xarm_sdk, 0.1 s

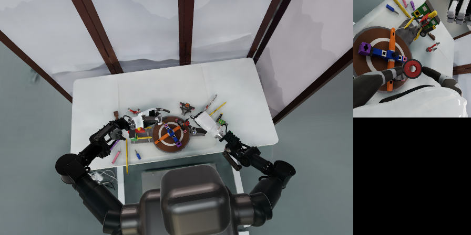R 407 -53 191, 11 83 -54, 65 36 67, 27, tips -30 130 184, -36 173 192, -34 130 137, -57 133 135, -75 133 133. L 423 50 294, -11 -90 42, 81 -32 -49, 41, tips 49 124 183, 55 179 191, 48 129 136, 70 130 131, 89 132 128. Camera 40 19 1244, 36 -2 -93, -8 -100 -2
right.set_servo_cartesian([406.9, -52.9, 191.0, 128.9, -30.3, 150.7])
right.set_gripper_position(245)
right.move_thumb(-30.4, 130.1, 183.8)
right.move_index(-35.7, 172.5, 191.9)
right.move_middle(-34.4, 130.3, 137.1)
right.move_ring(-57.1, 132.6, 135.4)
right.move_little(-75.4, 132.6, 133.3)
left.set_servo_cartesian([423.4, 49.9, 293.8, -49.2, 50.0, -153.3])
left.set_gripper_position(376)
left.move_thumb(49.1, 123.7, 183.4)
left.move_index(55.3, 178.8, 190.6)
left.move_middle(47.9, 129.1, 135.6)
left.move_ring(69.5, 130.2, 131.0)
left.move_little(88.6, 132.1, 128.1)

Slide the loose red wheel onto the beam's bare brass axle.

right.set_servo_cartesian([409.6, -38.5, 199.0, 126.4, -28.7, 153.9])
right.set_gripper_position(0)
right.move_thumb(-30.4, 129.9, 183.9)
right.move_index(-35.8, 173.2, 192.0)
left.set_servo_cartesian([424.7, 47.1, 295.9, -50.4, 52.4, -156.1])
left.set_gripper_position(422)
left.move_thumb(49.1, 123.8, 183.4)
left.move_index(55.3, 178.6, 190.6)
left.move_ring(69.5, 130.2, 130.9)
